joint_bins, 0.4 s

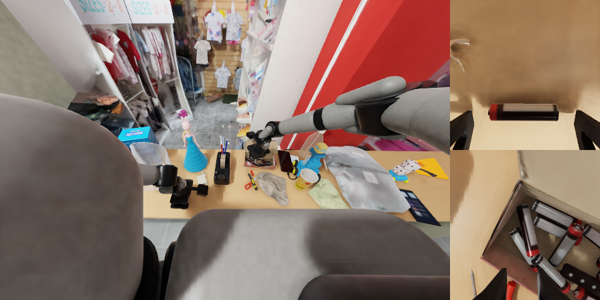R joints -76 21 -102 -68 115 31 12, 512 -94 71, 22 17 -96, 37 -93 -8, 22. L joints -62 66 -102 -117 7 39 -28, 302 236 20, 1 0 -100, -100 0 -1, 75. Torso joints 707. Base. Camera 61 60 592, 70 0 -72, 0 -100 0

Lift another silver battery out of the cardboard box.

126 126 128 128 130 126 127 61 116 134 127 119 128 129 121 215 128 128 128 128
